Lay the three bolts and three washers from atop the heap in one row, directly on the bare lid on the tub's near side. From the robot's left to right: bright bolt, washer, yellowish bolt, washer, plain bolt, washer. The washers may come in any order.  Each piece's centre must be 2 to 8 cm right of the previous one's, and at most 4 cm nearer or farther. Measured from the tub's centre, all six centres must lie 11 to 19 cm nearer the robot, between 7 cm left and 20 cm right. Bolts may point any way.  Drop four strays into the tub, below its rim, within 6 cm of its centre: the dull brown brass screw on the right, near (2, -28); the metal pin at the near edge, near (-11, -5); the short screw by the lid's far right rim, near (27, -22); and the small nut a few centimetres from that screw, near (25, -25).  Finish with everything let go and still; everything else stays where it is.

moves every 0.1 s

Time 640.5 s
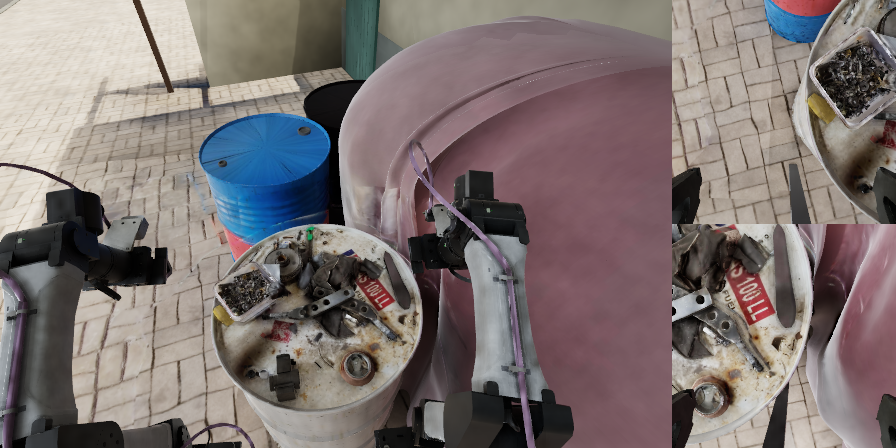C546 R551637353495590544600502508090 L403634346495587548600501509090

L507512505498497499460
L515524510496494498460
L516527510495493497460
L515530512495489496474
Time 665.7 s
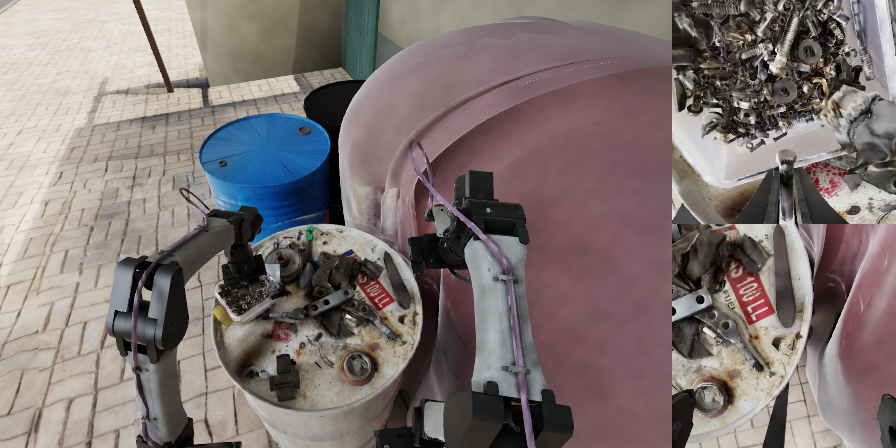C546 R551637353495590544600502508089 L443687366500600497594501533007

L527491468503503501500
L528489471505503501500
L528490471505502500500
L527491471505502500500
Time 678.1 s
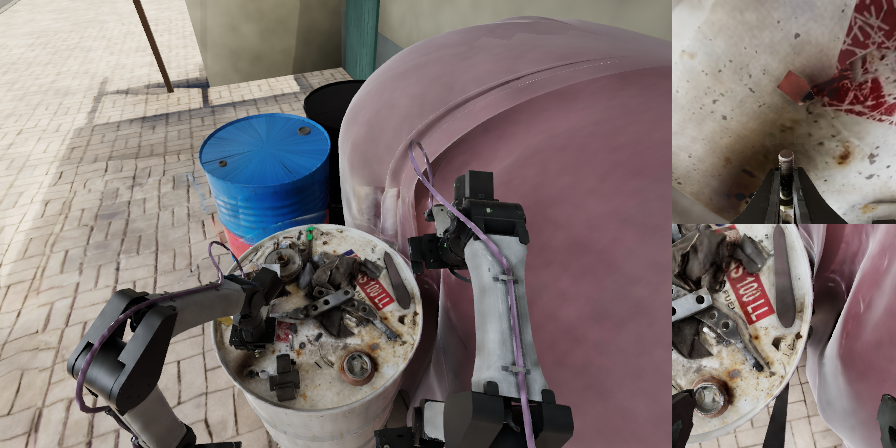C546 R551637353495590544600502508089 L449705336496600499600504503006

L507507505503498496495
L506504503502499497516
L506504501501499497516
L505504500501499497513
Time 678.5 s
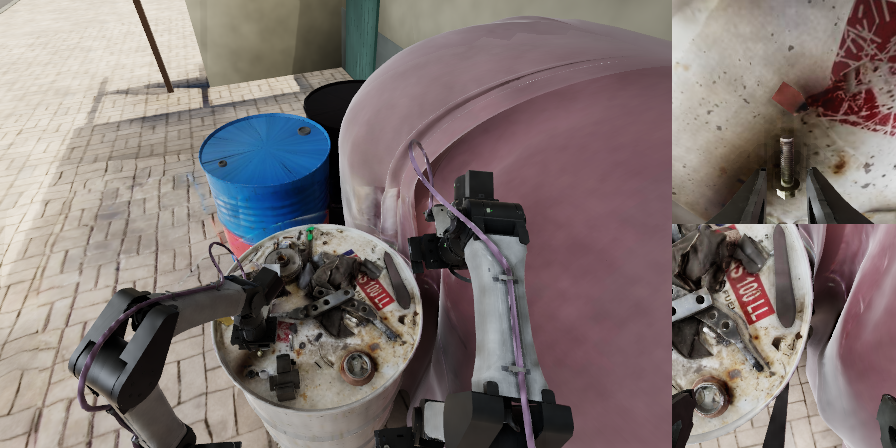C546 R551637353495590544600502508089 L449705337497600500600503503021

L505503500501499497500
L505504500501499497500
L505503500
L505486500
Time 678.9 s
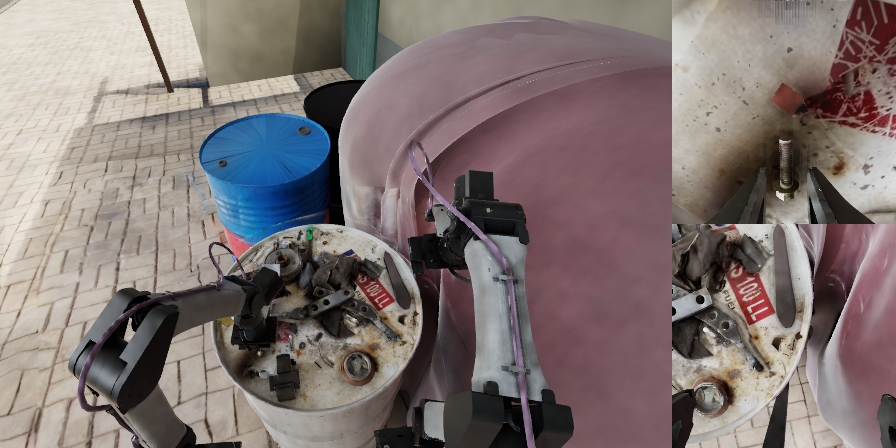C546 R551637353495590544600502508089 L449705337497600500600503503021

L505468500
L504447504501499497500
L504432509503500497500
L497446518501500497500
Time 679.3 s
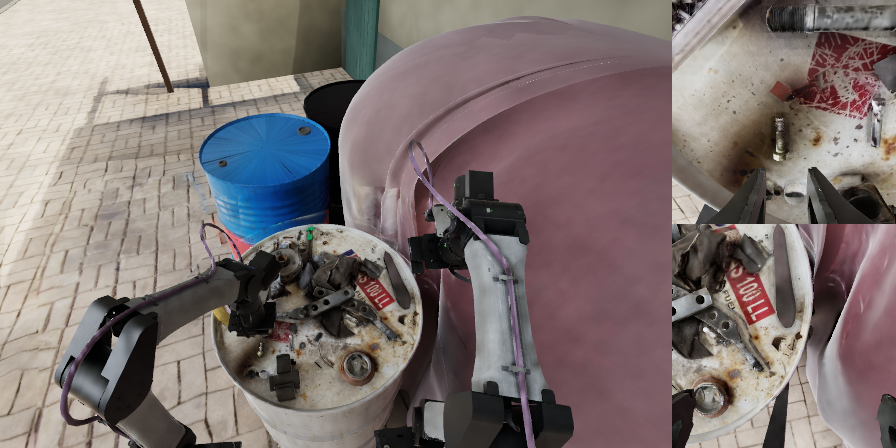C546 R551637353495590544600502508089 L451690342499600504600501504021

L489467522
L485485525497501500500
L487497529496502500494
L490500534498504499494
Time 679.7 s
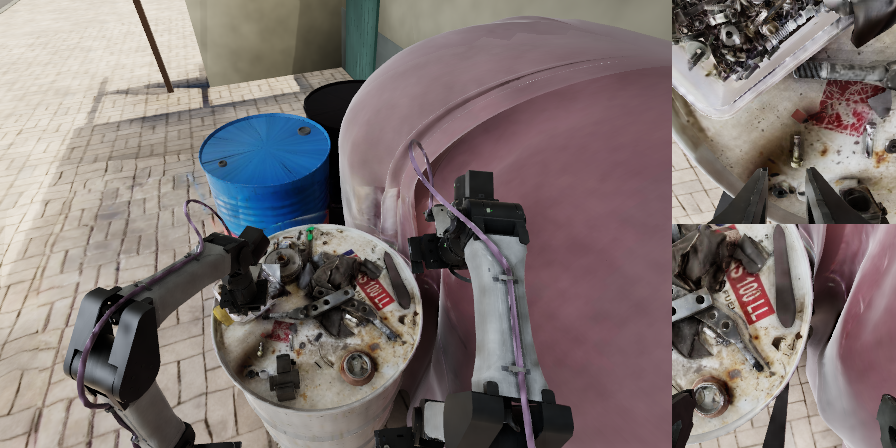C546 R551637353495590544600502508089 L445684351498600502600502506017

L491500538500503498500
L491499541501503498500
L492499541501504498500
L492499542501504498500
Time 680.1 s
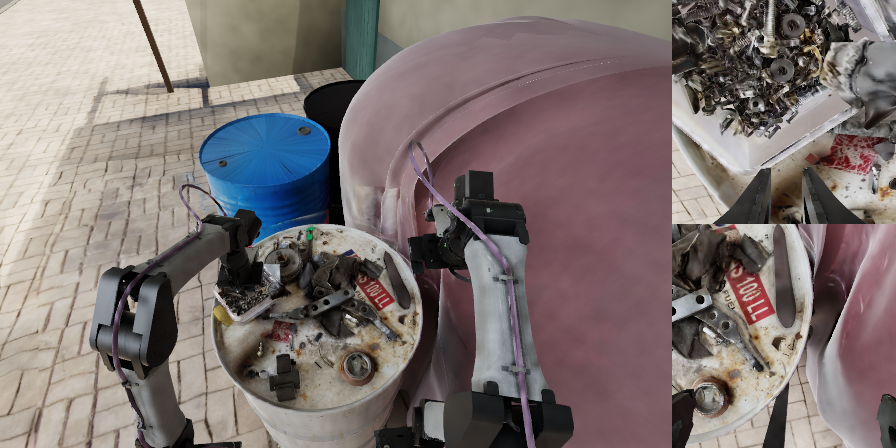C546 R551637353495590544600502508089 L441684365498600503600502505016

L492503541500503498500
L492506539500503498500
L493508536500503498500
L496507524500503498500
